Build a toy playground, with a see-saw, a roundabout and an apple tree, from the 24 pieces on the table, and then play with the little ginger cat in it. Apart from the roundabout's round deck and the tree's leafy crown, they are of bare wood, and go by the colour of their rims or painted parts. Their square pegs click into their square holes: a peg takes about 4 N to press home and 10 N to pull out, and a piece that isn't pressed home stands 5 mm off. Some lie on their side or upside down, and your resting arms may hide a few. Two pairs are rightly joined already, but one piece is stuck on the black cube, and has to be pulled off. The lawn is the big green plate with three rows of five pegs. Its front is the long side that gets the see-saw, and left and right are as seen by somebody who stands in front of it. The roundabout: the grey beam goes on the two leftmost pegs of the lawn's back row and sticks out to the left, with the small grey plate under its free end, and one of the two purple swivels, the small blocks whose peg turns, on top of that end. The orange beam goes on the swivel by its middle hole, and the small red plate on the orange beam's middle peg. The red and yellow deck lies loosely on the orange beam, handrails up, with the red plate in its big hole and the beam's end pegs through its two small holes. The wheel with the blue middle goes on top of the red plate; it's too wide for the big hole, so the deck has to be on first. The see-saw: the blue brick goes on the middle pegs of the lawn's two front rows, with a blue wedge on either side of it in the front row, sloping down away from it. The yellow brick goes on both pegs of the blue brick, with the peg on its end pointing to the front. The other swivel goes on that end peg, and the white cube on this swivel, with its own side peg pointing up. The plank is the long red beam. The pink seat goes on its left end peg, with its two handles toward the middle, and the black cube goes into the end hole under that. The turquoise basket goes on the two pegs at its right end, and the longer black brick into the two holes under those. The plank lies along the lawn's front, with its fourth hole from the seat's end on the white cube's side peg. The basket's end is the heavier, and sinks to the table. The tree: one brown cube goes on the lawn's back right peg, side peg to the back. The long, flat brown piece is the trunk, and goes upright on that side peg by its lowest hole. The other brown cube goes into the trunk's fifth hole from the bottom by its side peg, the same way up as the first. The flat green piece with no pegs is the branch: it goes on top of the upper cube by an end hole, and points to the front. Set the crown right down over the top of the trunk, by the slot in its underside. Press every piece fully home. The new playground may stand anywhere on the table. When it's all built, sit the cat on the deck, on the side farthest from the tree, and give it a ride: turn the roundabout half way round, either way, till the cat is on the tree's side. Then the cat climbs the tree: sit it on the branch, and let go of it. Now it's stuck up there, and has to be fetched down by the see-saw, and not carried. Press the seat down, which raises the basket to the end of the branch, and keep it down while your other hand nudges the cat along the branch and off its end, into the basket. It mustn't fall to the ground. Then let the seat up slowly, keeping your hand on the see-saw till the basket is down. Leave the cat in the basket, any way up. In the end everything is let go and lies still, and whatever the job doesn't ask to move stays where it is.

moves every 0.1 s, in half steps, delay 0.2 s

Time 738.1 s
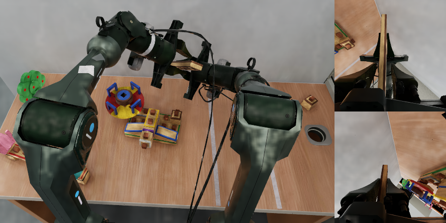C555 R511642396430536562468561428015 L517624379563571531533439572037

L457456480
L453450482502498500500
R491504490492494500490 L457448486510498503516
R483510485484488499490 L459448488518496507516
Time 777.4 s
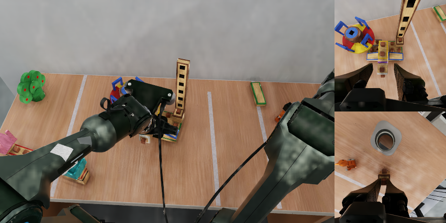C555 R597666344500600500549500413012 L492648347510587548594508467053

L509482472505544528500
L507484474507544528500
L507488474507544528500
L503490474507542528500
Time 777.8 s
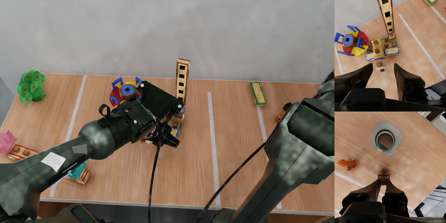C555 R597666344500600500549500413012 L494645342509588547582520446053

L501496472508542530500
L499498472508542530500
L499500474508542530500
L497500476508542530500
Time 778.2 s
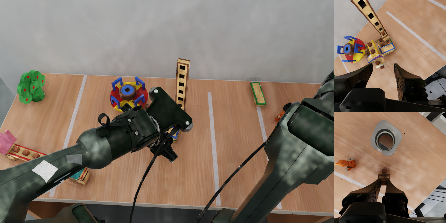C555 R597666344500600500549500413012 L495644337508587548564533430053

L495500476508542530500
L495500478510542530500
L495500478510542530500
L495502480510542530500
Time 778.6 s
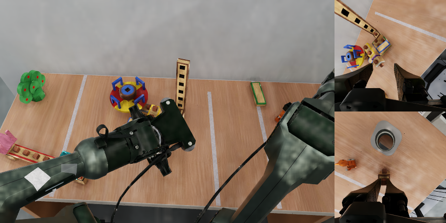C555 R597666344500600500549500413012 L496644333507587550541543419053

L495502482510542530500
L493502484512540529500
L493502484512540529500
L493502486512540529500
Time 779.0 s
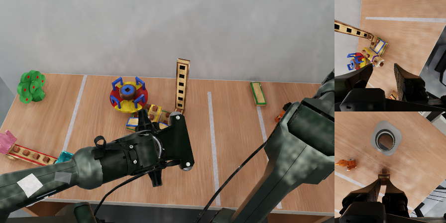C555 R597666344500600500549500413012 L496644329507585552514550415053

L493502486512542529500
L493502488514542529500
L493502488514540529500
L493502490516540529500
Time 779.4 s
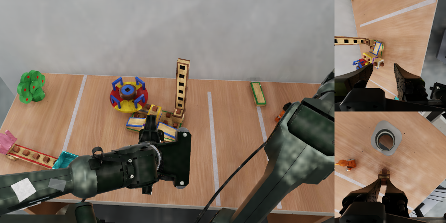C555 R597666344500600500549500413012 L496644326508583555487555418053

L494500492516540529500
L494500492516540529500
L496500494516540529500
L496502494516540529500
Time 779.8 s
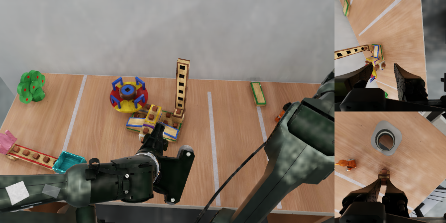C555 R597666344500600500549500413012 L496645324509581559462557427053

L496502496516540529500
R498484498 L496502496518538529500
R496466500500500500490 L496500496518538529500
R482456505504500498490 L496500496518538529500
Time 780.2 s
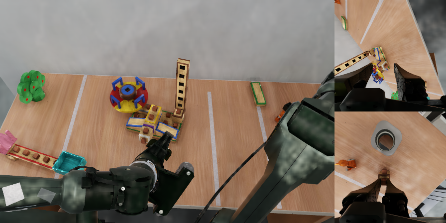C555 R597666344500600500549500413012 L496646322511578562439555443053

R471448514508498496490 L498500498520538529500
R451440523514496495490 L498500500519536527500
R433436526516494497490 L498500500517534525500
R435442523516494499490 L498498502515526521500
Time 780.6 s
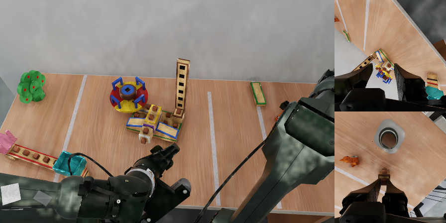C555 R593663345500600501552501414012 L496646321514574566421549462053

R431448522514494499490 L500498502515524519500
R427452520514494501490 L500498502515524519500
R419452518514492501490 L500498502515524519500
R443456515514496499490 L498498504513518515500
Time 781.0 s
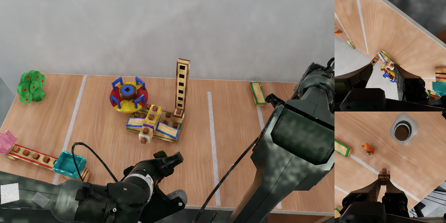C555 R581659348498600505556506417013 L497646320517571568413543477053

R442458511514496501490 L498498504513518515500
R434460509514494501490 L498498502513520515500
R420460508514492503490 L500498502515522519500
R440462509512496501490 L498498504513516515500
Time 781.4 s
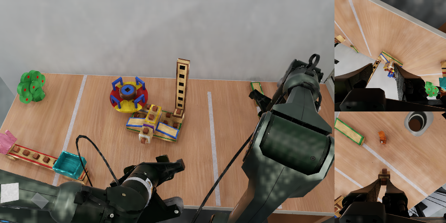C555 R570656349495599509560510421013 L497647320520569569408537489053

R440464505512496503490 L500496504515516515500
R434464501512494503490 L500498504515518517500
R422464496514492505490 L500498502517522519500
R440466499512496503490 L500498504513516515500
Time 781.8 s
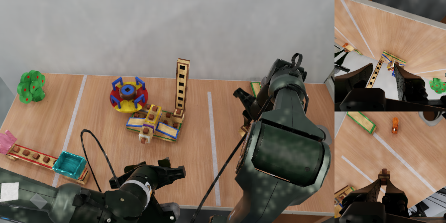C555 R559655350492599512564514424013 L498647319522567571405532500053

R440468495512496505490 L500498504515518515500
R433468489512494505490 L500498504515518517500
R421468484512492507490 L502498502517522519500
R441468489510494505490 L500498504515516515500
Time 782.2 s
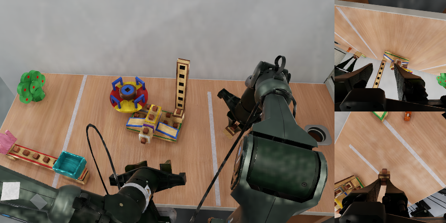C555 R548653348488598514567518428013 L498647319525565572404524512053

R443470485510494507490 L500498504515516515500
R437472479510494507490 L502498504517518517500
R422472472511492509490 L502498504519522519500
R443472481510494507490 L502496504515516515500
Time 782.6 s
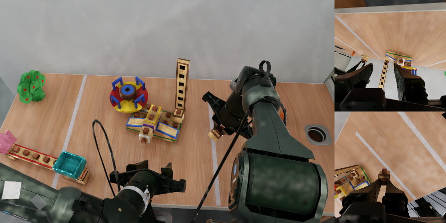C555 R537652344484597515570522432013 L499647318528563573404517522053

R445474477511494509490 L502496504517516517500
R440476471511492509490 L502496504517518517500
R428476462511490511490 L502498504519520521500
R447476473509494510490 L500498504517516517500
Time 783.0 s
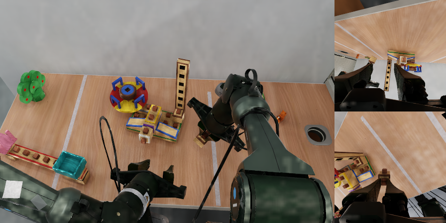C555 R527652339478596516573527436013 L500647318531560574406509533053

R450476471509494510490 L502498504517516517500
R452476468509494510490 L502500504519516519500
R452478464509494510490 L504500504519516519500
R458478468507494510490 L502500506517514519500
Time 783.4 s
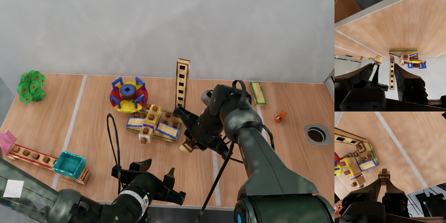C555 R518652333473595515575531441013 L501648317534558574409500542053

R467480476506496508490 L502498506519514519500
R473478479506498508490 L502500504519514519500
R477480483508498508490 L502500504517514519500
R481480487508498506490 L500500506517510517500
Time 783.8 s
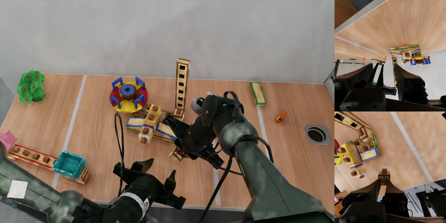C555 R512652328469594514576533444013 L502648317536556575413490548053

R483480491508498506490 L500498506515510515500
R488478495506500506490 L500498506513508513500
R492478498506502504490 L502500506517510521500
R494478500506502504490 L502504506523514527500
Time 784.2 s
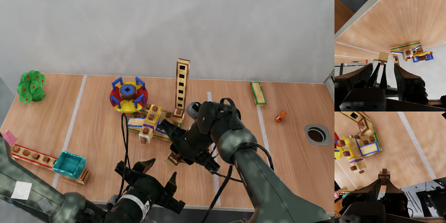C555 R510652325468594514576535445013 L502649317536554576416483552053

R496480502506502504490 L502506508524512529500
R498480502506502502490 L499504512521508527500
R498480502506502502490 L499502510515504519500
R498478504506502502490 L497498510513500511500
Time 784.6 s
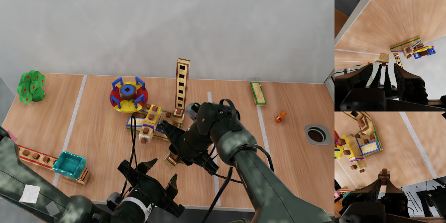C555 R509652325467593514576535445013 L503650317535553578422470555053

R498482504 L496496508508500508500
R500486502 L496496508508500506500
R500490502 L498496508508500504500
R500494500 L498494508506498504500
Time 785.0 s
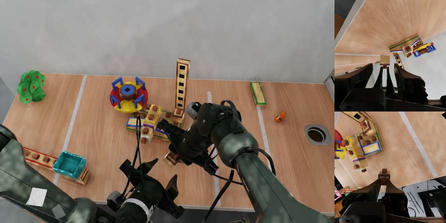C555 R509650325467593517575537445013 L503650317533552578424466555053

L496496508506498504500
L498498504
hold
hold
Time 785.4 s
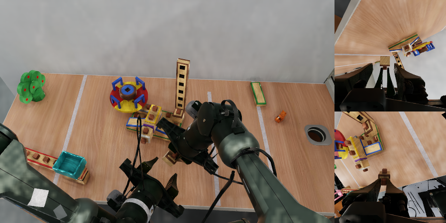C555 R509649325466593517575537445013 L503650318532551580424463554053

hold
hold
L505510510498502500500
L507518520
L509522520
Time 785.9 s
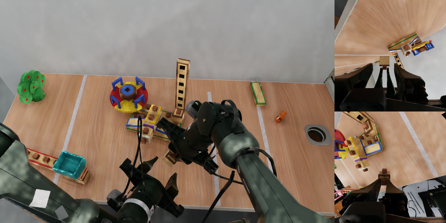C555 R509649325466593517575537445013 L502650319532550581424462553053

L513524515494504498500
L513520511494504498500
L511518511494504498500
L509516510
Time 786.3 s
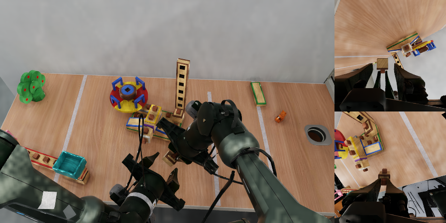C555 R509649325466593517575537445013 L504652322532550581424462553053

L506514506
L506514506
L506516508
L506514506
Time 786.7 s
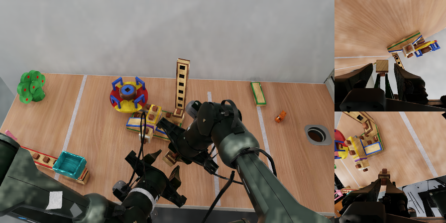C555 R509649325466593517575537445013 L505654325533550580425462554053

L506512500
L504510496
L502508496496500500460
L500506496496500500460
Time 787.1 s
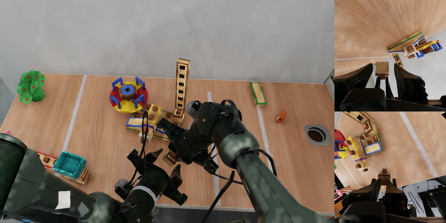C555 R509649325466593517575537445013 L505655326533550580425462554053

L500506496496500498461
L500504498498500500470
L500504498498500500470
L498504498498500500470
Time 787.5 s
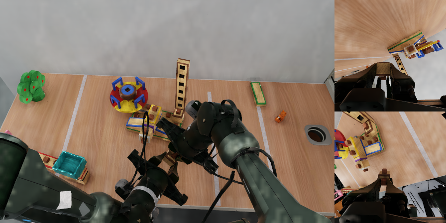C555 R509649325466593517575537445013 L505655326533550580426462555031

L500504498
L500504498
L500504498
L498504498
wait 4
R500500500500498502523
R500502500500498502523
R500500500500498500517
L502492504
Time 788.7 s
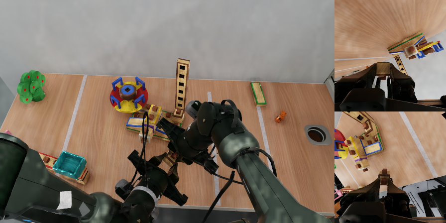C555 R509649325467593517576537447032 L505657325533552579426463556031

L502490504
L504490504
L502490504
L504490504
L502492504
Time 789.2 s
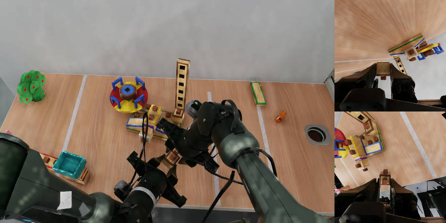C555 R509649325467593517576537447033 L505657325532553579426463555031

R508478496 L502494502
R518456491
R523442489502502500500
R523442489
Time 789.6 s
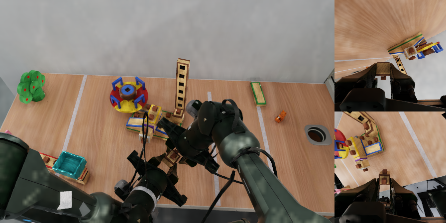C555 R510647325466593517575537446033 L505656325532551579426462555031

R520444493514504499520 L502478502500498498490
R516444499524506501520 L502458504502496496490
R508438504530506498511 L498456504498492494490
R500432508530506498500 L490468501494490492490
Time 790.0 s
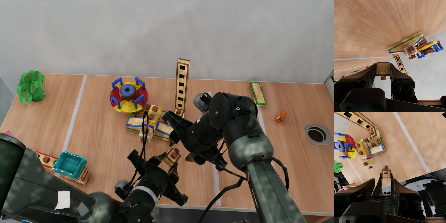C555 R512637323465591522573542446052 L506653325533551580425463554031

R489428517528504495500 L486482495485486485490
R479426523528500493500 L483492491479484479490
R474430541525498487500 L483500487473480473490
R471434556525496483500 L485506483470480472490
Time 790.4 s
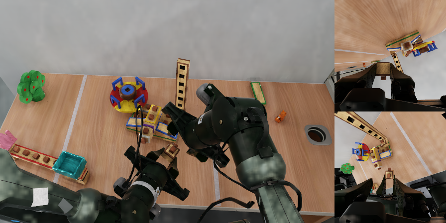C555 R510626325467587536573548451053 L504648325530553579418472550031

R472444574523494477500 L489512481468478470490
R474458583521492473500 L493514478466478468490
R485474565517494479500 L499512482475486475490
R492484569515492473500 L501512482477486475490
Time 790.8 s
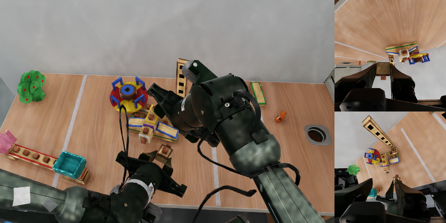C555 R506617334474586544579545459053 L500649323528560575410491542031

R496486578514490469500 L501512480475486473490
R498488572513490471500 L503510482477486475490
R508496576510492467500 L503512480477486477490
R518502579510490463500 L503514480477484475490
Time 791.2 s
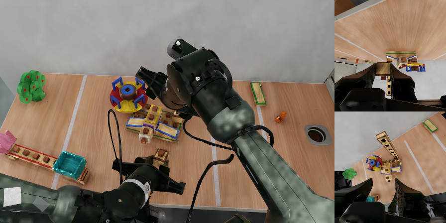C555 R504615345484586548586536464053 L499651321529565570406506534031

R520502573508492466500 L505512480477486475490
R528508575506490464500 L507512478475484473490
R536512578502492464500 L505514476473482473490
R533510564502494470500 L505512480477486477490
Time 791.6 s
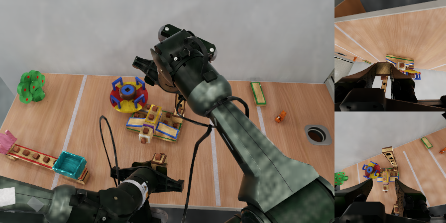C555 R506616356496586551592522469053 L499652319530569566405519524031

R533514554499494472500 L507512478475484475490
R533514548499496476500 L507514474472480471490
R532516544497498478500 L508514470468476468490
R528520539495498482500 L508514468464474466490
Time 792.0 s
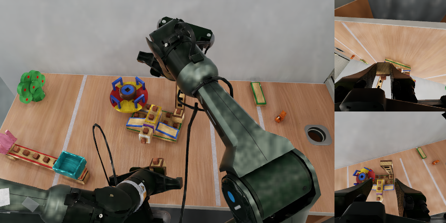C555 R511618365507587550595509471053 L498654317531573561406532510031

R519512525497498486500 L510516467464476468490
R513506515499498490500 L512514467464476468490
R509498510502498494500 L512512467464474468490
R506496508 L512512467464474468490
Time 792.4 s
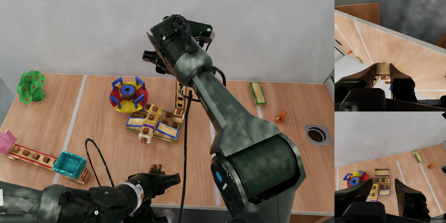C555 R514621369512587547596502471053 L498655313535577553412546490031

R504498506 L514510467464472468490
R504498506 L514510469464472468490
R504498506 L516506469464472468490
R502498504 L516506469464472468490
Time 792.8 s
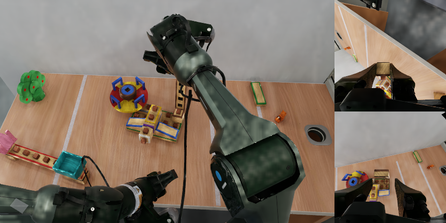C555 R514621369513587547596502471053 L499657309539580545423555468031

L518504469464472468490
L519502471464470470490
L521500471464470470490
L521498471464470470490
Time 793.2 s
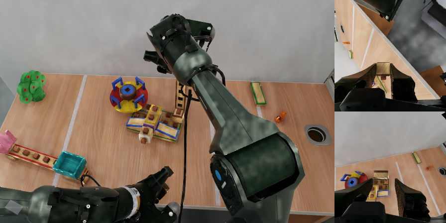C555 R514621370514587548596501472053 L500657305544581538438558447031

L523496473464470468490
L523494473462470470490
L525494473462470470490
L525492475462470470490
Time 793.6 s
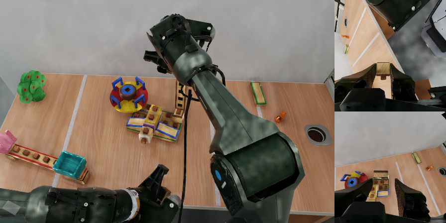C555 R514621370514587548596501472053 L502657301549581531456554428031

L527488477464470470490
L525488477464468470490
L525488479462468470490
L525486479462468470490
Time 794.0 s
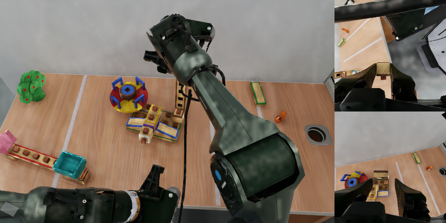C555 R514621370514587548596501472053 L504657298554580525475544414031

L527484479462470470490
L527482483462468470490
L527482485462470470490
L525482485462468472490
